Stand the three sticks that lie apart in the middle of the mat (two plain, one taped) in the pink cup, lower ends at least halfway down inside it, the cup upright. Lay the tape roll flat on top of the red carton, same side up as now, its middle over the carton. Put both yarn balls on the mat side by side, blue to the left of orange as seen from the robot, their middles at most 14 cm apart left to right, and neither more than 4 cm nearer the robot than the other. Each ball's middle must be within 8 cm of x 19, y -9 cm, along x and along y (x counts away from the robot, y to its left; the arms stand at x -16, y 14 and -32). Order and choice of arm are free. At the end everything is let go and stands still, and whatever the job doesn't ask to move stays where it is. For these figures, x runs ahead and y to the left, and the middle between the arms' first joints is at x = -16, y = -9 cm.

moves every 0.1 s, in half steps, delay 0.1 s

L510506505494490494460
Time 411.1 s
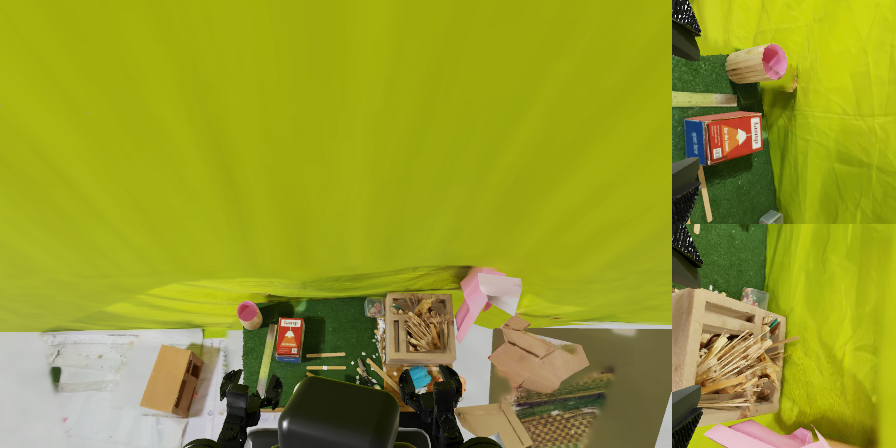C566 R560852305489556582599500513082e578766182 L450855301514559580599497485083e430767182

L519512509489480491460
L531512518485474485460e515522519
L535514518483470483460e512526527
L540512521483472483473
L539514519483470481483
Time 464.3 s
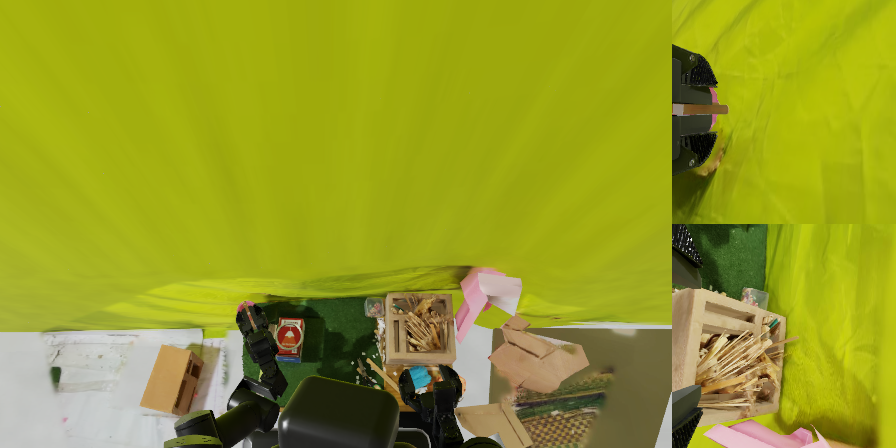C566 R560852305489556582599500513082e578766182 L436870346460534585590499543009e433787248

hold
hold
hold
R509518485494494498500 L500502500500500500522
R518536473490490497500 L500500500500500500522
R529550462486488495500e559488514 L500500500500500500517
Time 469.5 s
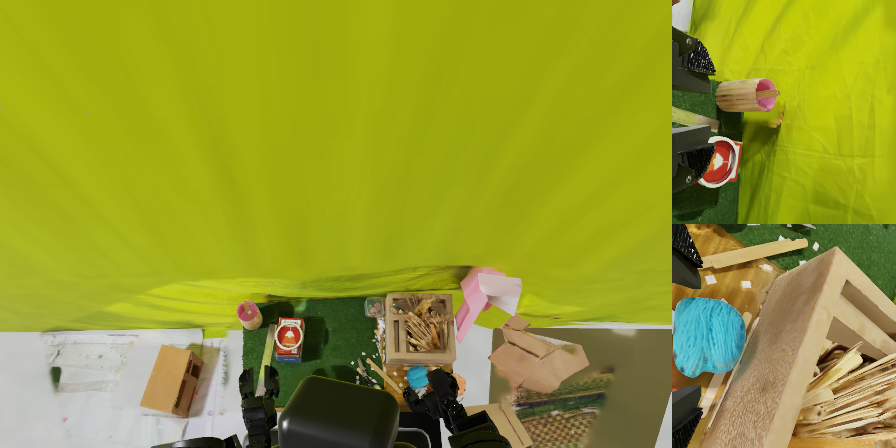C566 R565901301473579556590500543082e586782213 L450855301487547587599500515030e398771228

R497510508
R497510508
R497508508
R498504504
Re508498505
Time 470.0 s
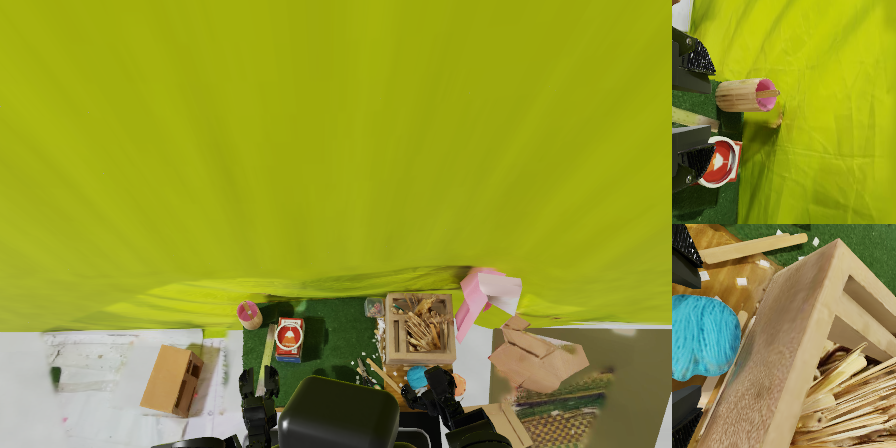C566 R564903303473579556590500543082e585783215 L450855301487547587599500515030e398771228

Re510498503
hold
hold
R502498504
R504498502
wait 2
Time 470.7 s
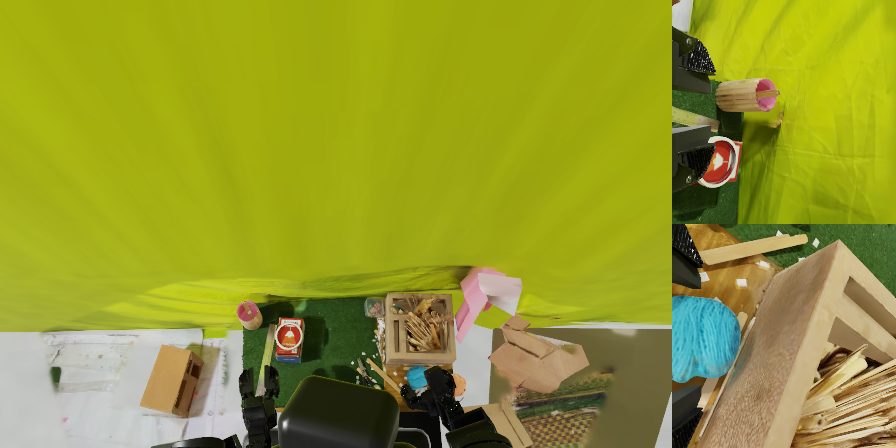C566 R564903303473579556590500543082e586783216 L450855301487547587599500515030e398771228

hold
hold
R500500500500500500460
R500500500500500500460
R500500500500500500460
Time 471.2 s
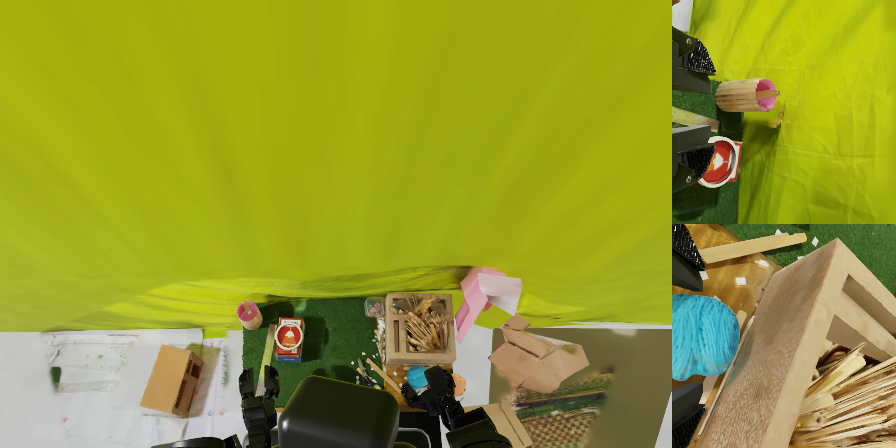C566 R564903303473579556590500543064e586783216 L450855301487547587599500515030e398771228

R500502500500500500465
R500502498498500500469
R500502498498500500468
R498500500500500500468
hold
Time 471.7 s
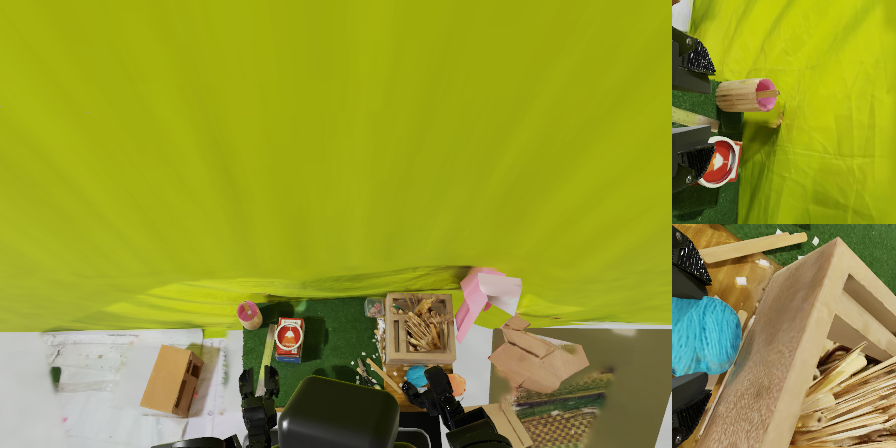C566 R565903303473579556590500543062e586782215 L450855301487547587599500515030e398771228

hold
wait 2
R505480486
R512458471500498500490
R495438458500492500490
R469428454500490500490
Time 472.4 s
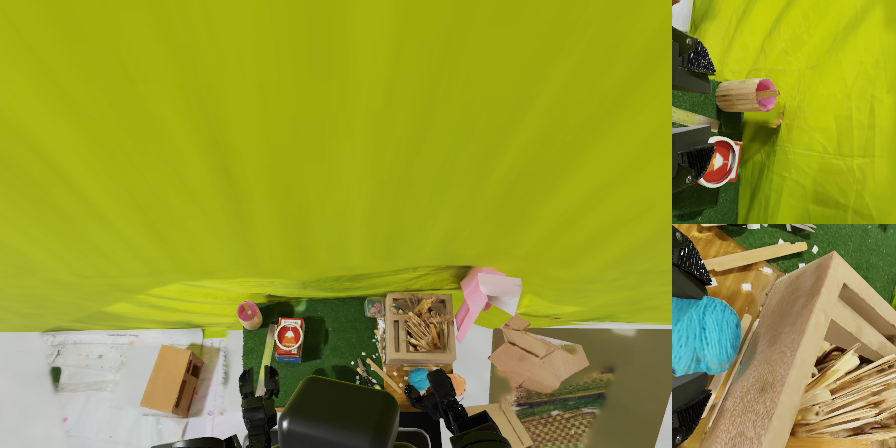C566 R565896298473579555589500545062e589779210 L450855301487547587599500515030e398771228

R440450470500490502490
R427476487502492502490
R421488495502492500490
R446494496
R448494500500494502490
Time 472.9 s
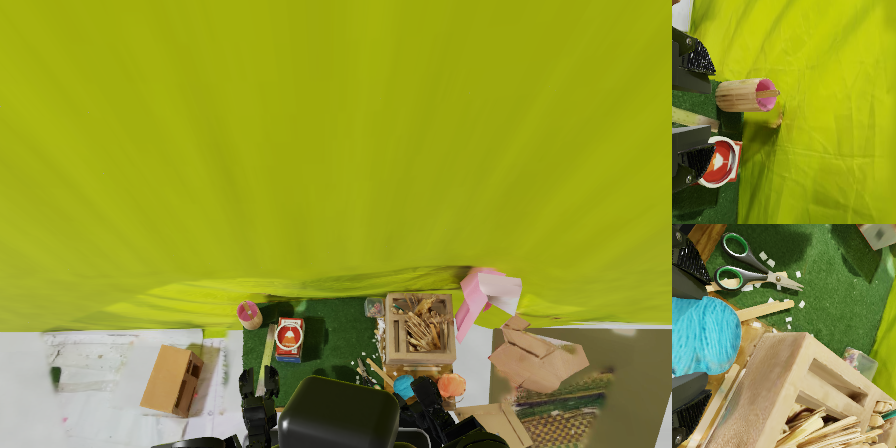C566 R550889293469579553586500551062e590776203 L450855301487547587599500515030e398771228

R438494504500494500490
R420494502500492502490
R446494504
R450496505500496500490
R438496508502494498490
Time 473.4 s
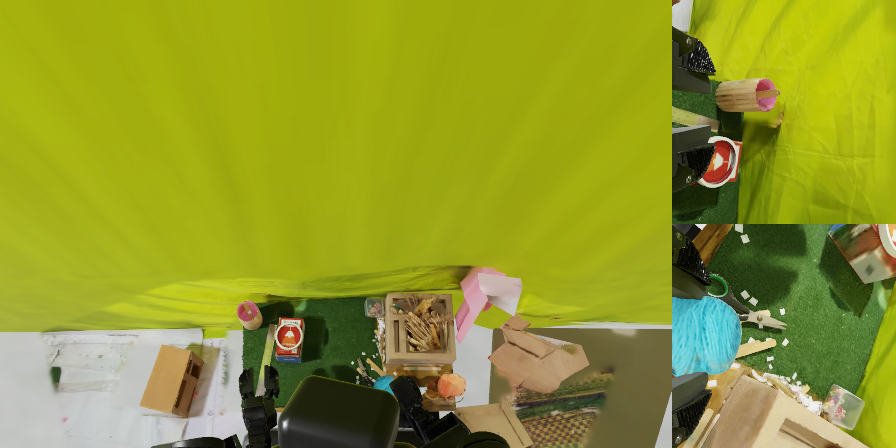C566 R537889293467580551584500555062e585779205 L450855301487547587599500515030e398771228

R418492510502492502490
R448494506500494502490
R453494515500494502490
R444496524500494500490
R426492531502492502490e481520543
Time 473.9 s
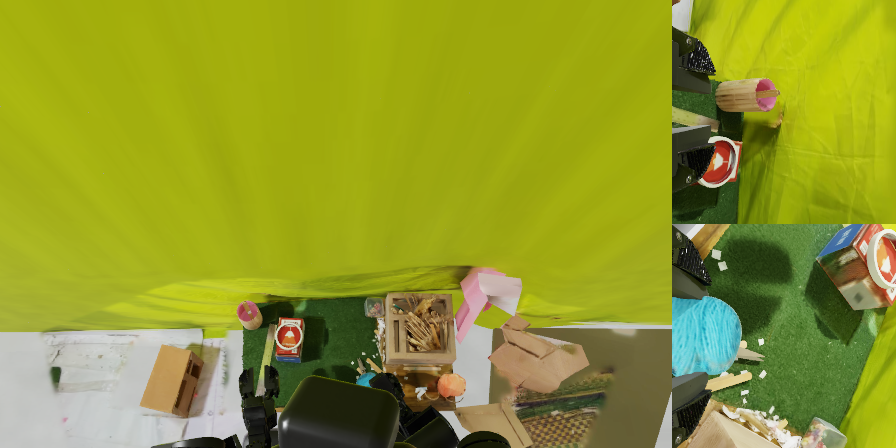C566 R521888297463579549580500559062e580782209 L450855301487547587599500515030e398771228

R453496519e499512536
R460496527500494500490
R452498535498492498490
R437490550502492500490
R460494533
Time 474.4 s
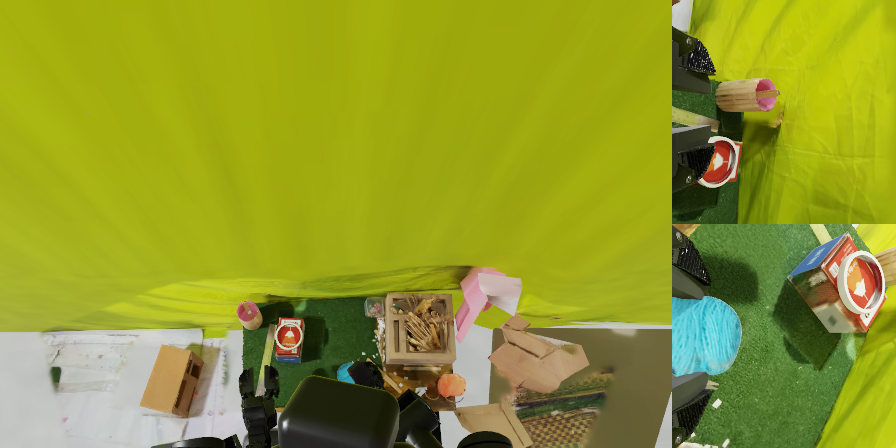C566 R508887305461579547577500564062e575786219 L450855301487547587599500515030e398771228

R462500531500494500490e493508549
R455504539498492500490e488510563
R446496556502492500490
R462498535
R472518532500494500490
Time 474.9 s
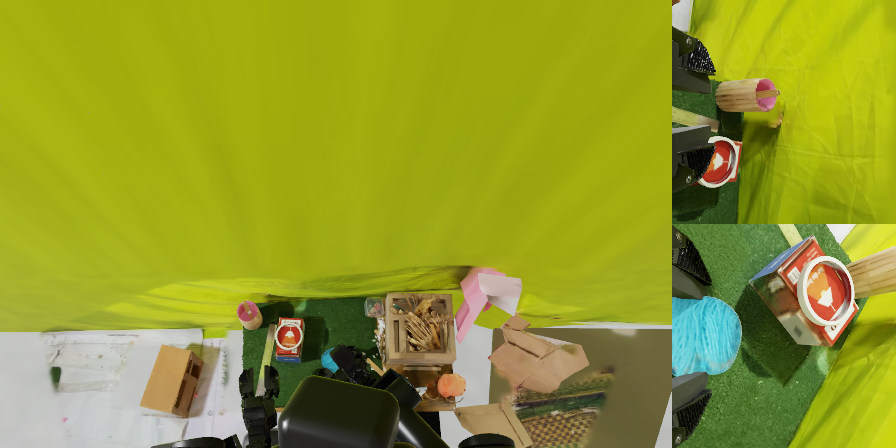C566 R497886314458579546574500567062e569789232 L450855301487547587599500515030e398771228

R476534536500494498490e481500568
R475532542500494500490e479498572
R480526533502494498490
R489526521
R497526512
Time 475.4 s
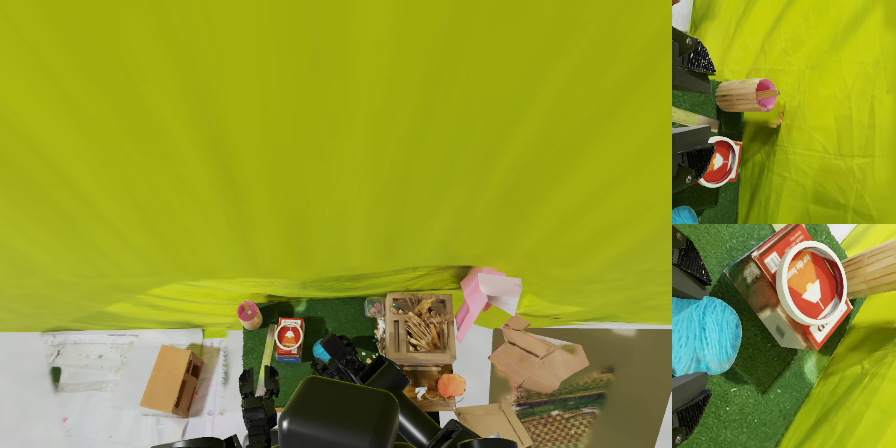C566 R492894322457579544571500570062e564789244 L450855301487547587599500515030e398771228

R503524510e496494534
R503518508500498500490e500494534
R503514510
R502516506
R498514504
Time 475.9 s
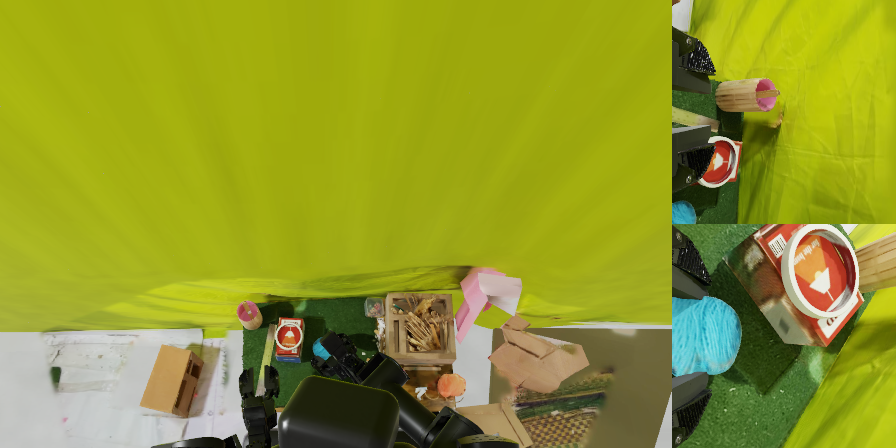C566 R492899324457579544571500571062e561788250 L450855301487547587599500515030e398771228

R500514506
R500510506e498494524
R500504504e503496520
hold
hold
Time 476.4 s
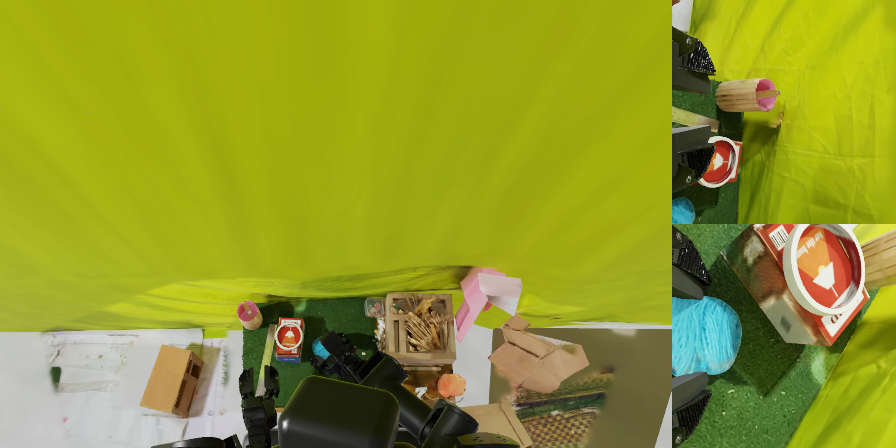C566 R492901324456579543571500571062e560787253 L450855301487547587599500515030e398771228

hold
hold
R500500500500498500521
R500500500500498500521
R500500500500500500518
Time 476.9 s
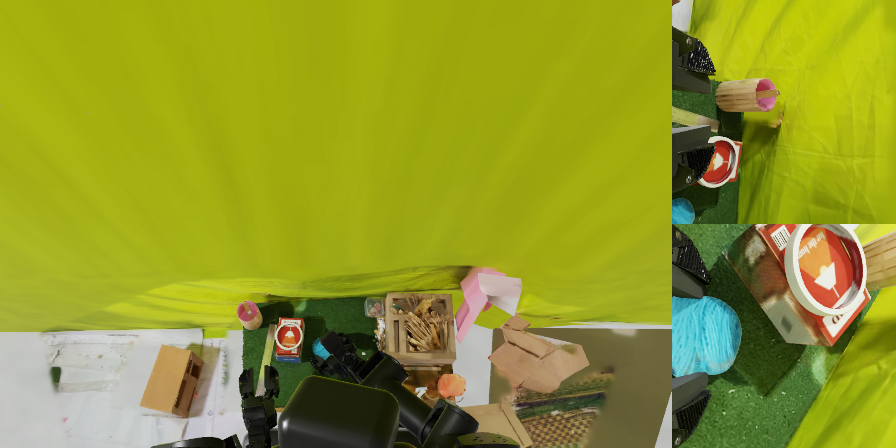C566 R492901324456579543570500571072e560787253 L450855301487547587599500515030e398771228

R500500500500500500509
hold
hold
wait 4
R511480489
R523460478
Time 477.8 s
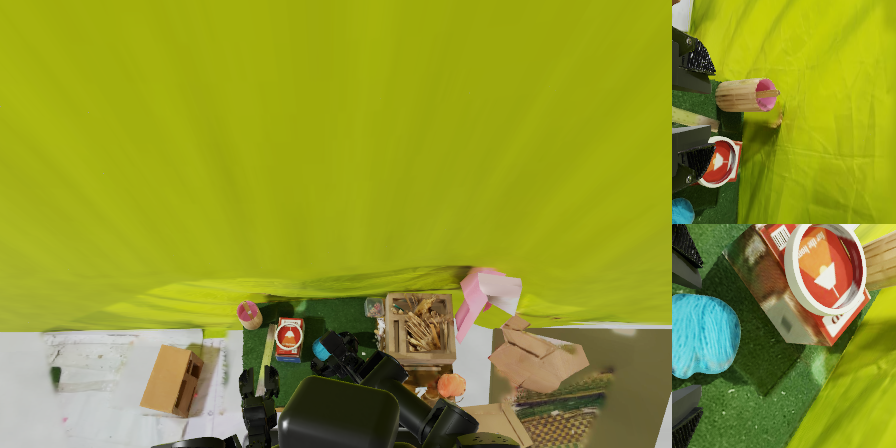C566 R493900324457579543570500571082e564787251 L450855301487547587599500515030e398771228

R535438459498500498500
R540424445496498498500
R540440443498498498500
R536462447498498498500
R538476443496498498500
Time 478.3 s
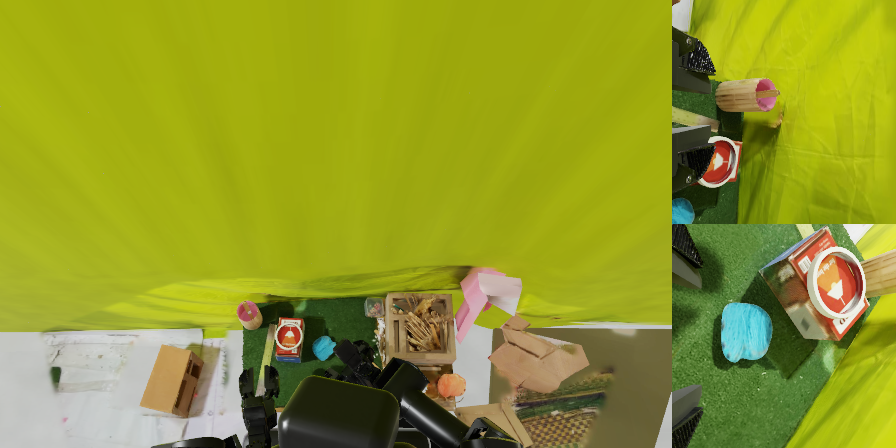C566 R505887312459582541570499572082e583785241 L450855301487547587599500515030e398771228

R526484468
R528490466498500496500
R539492457496500496500
R552496444496498494500
R532496466
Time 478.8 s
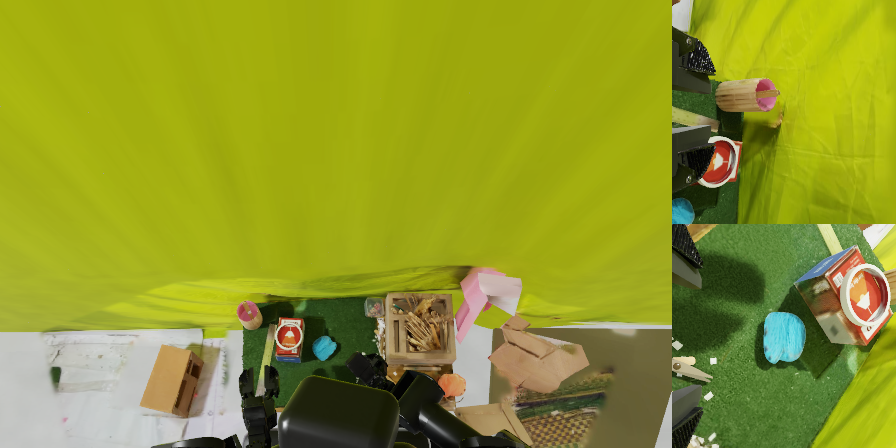C566 R515884301462584538569499573082e593782234 L450855301487547587599500515030e398771228

R534494474498500498500
R552494472498500498500
R568496465498500496500
R537496477
R539496487
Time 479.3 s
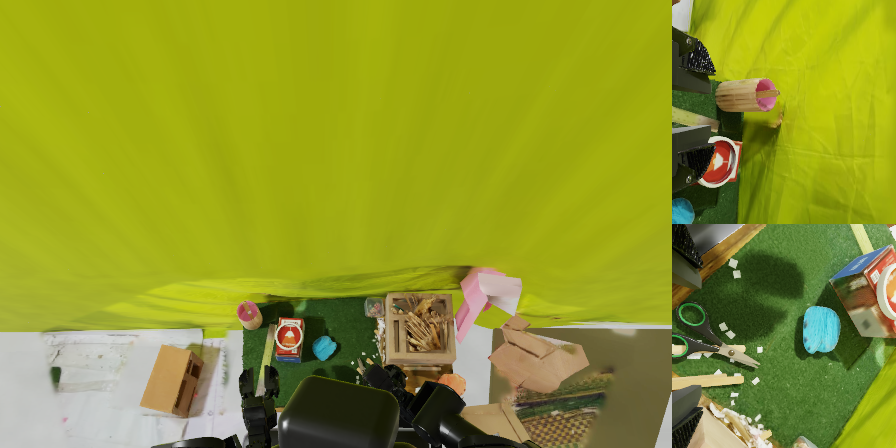C566 R527884294464586536569498573082e603776230 L450855301487547587599500515030e398771228

R556496492
R577502489498500498500
R544500493
R544500497
R556498498
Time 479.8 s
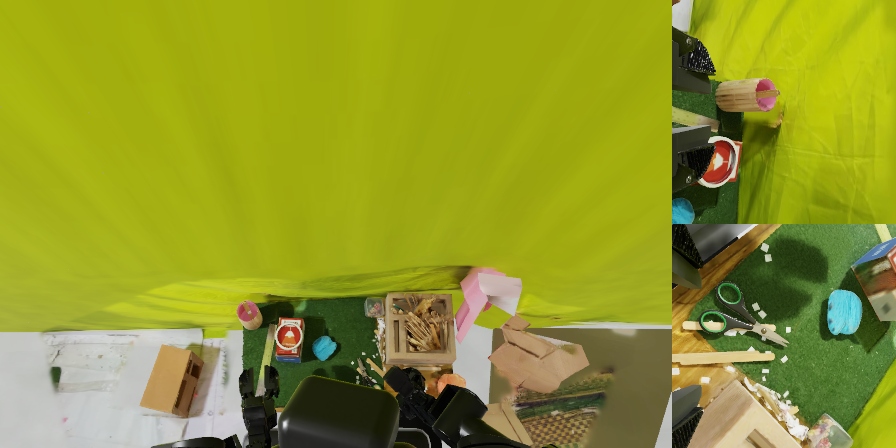C566 R539883293462585536568499573082e610770228 L450855301487547587599500515030e398771228

R580502498
R550502499
R548502497
R558500496
R582504498
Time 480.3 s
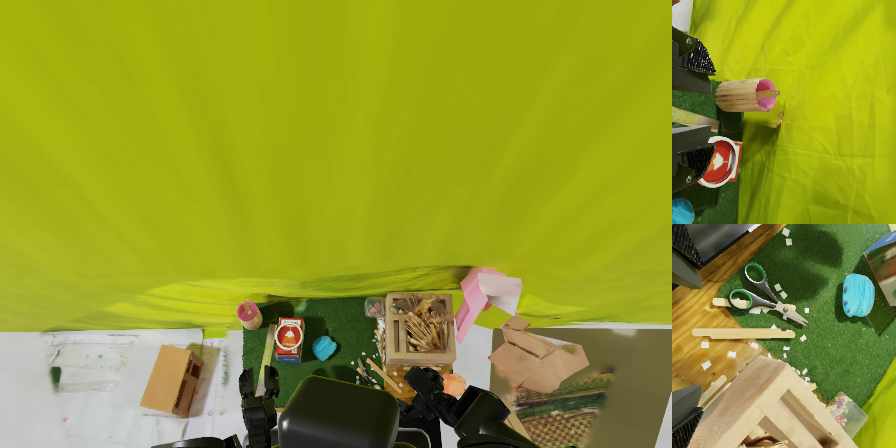C566 R555883293463586536568499573082e616764227 L450855301487547587599500515030e398771228

R550502497
R548502497
R558500496
R582504498
R550502499
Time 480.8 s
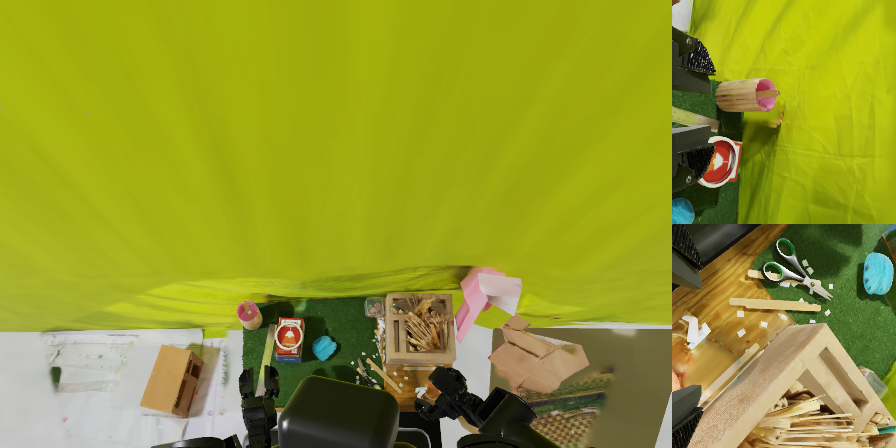C566 R570883293463586536568499573082e621758227 L450855301487547587599500515030e398771228

R550502497498496496500
R558500496498492498500
R580502498498490494500
R550500501500494496500
R548498503498484494500e504492504
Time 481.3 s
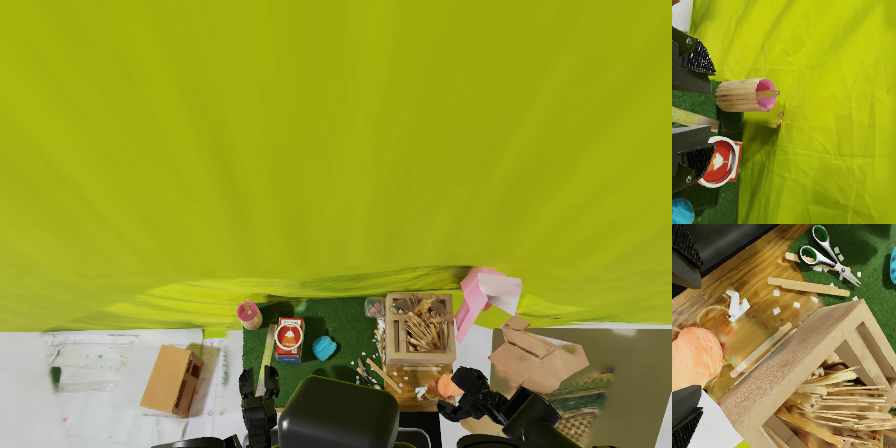C566 R584883292463587532564499577082e624754229 L450855301487547587599500515030e398771228

R550498499493474492500e505492512
R546500505497484492500
R532508504497480492500
R526518494493472492500
R520514503496480494500
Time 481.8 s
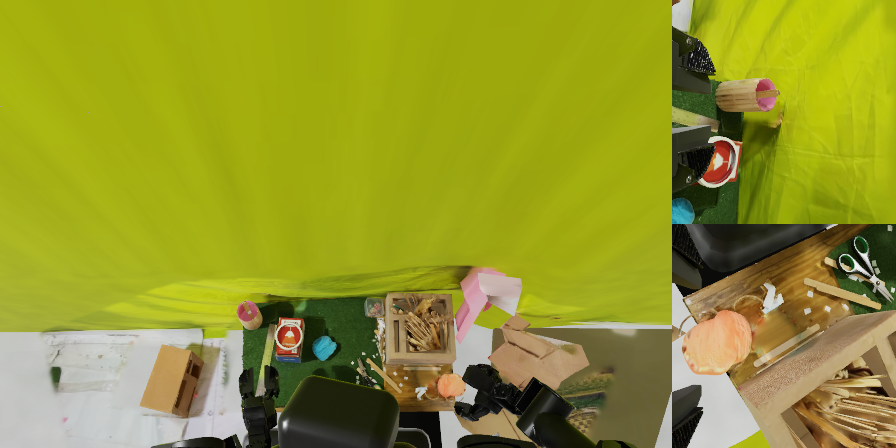C566 R593884291463591519545499589082e624753231 L450855301487547587599500515030e398771228

R506516506498490496500
R498520502498492496500
R496518500498492498500
R500516502498494498500
R500516502500494498500
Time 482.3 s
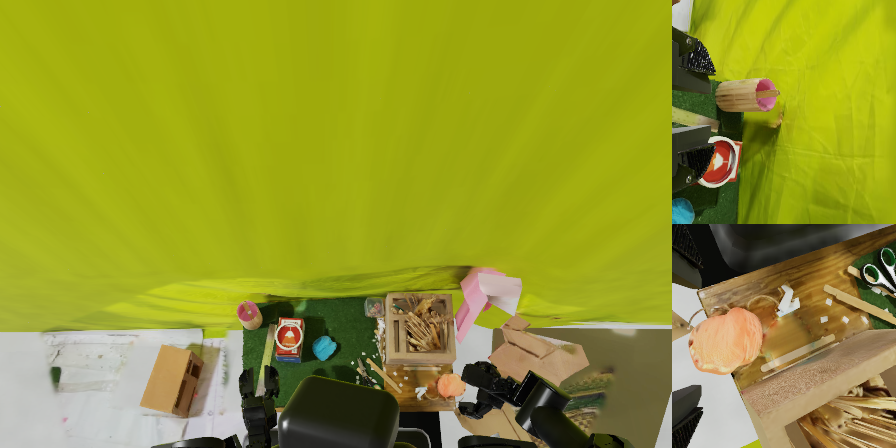C566 R594889292464592514538500593082e622757234 L450855301487547587599500515030e398771228

R498516500500494498500
R498516500498494498500
R498510500
R498504502
hold
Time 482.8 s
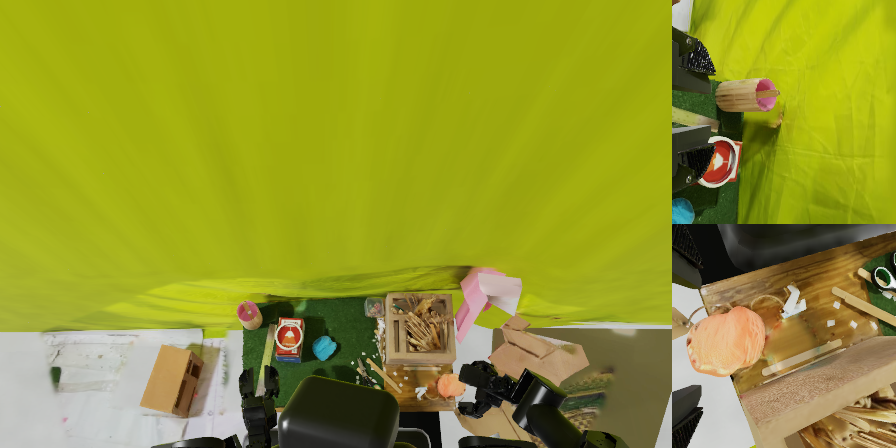C566 R594891292465593512534500594082e620760236 L450855301487547587599500515030e398771228

hold
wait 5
R496508502505504510500
R492518507507508520500
R498528506508512522500
R503530512510514521500
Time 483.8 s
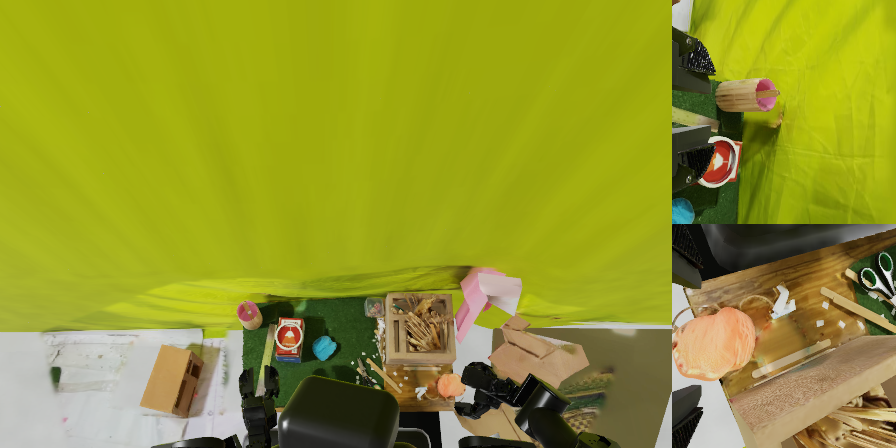C566 R591894293454587518537501593082e615765237 L450855301487547587599500515030e398771228

R501528510507510514500
R505526508502506504500
R501518510
R500510506
R500508504
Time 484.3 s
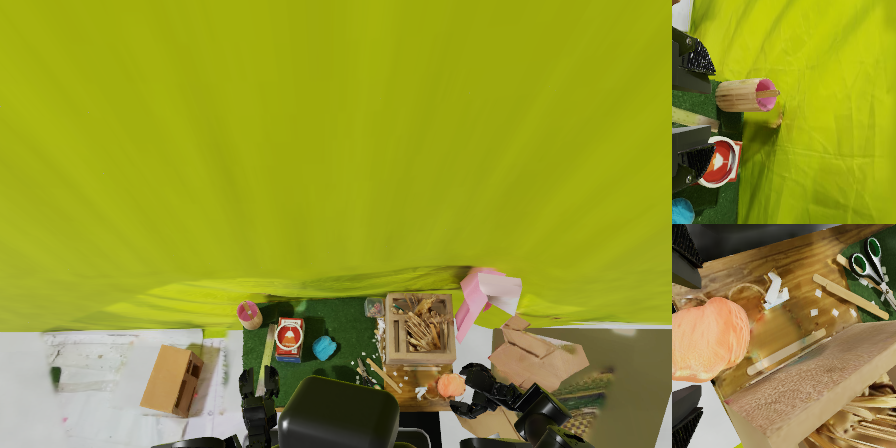C566 R590900295450583523541500591082e604774242 L450855301487547587599500515030e398771228

R496512502
R492514503
R496512504
R498510504
R500506502e474512524
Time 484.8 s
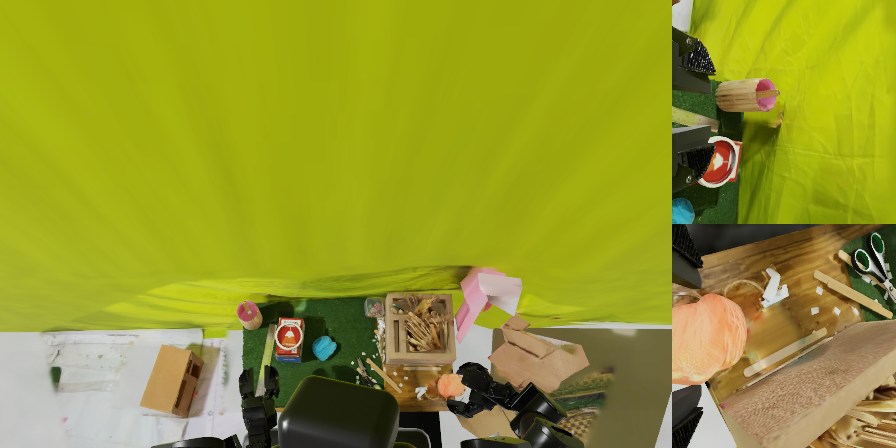C566 R588902295449583523541500591082e600777246 L450855301487547587599500515030e398771228

Re483506513
Re489504511
Re489504509
Re489504509
Re489504509
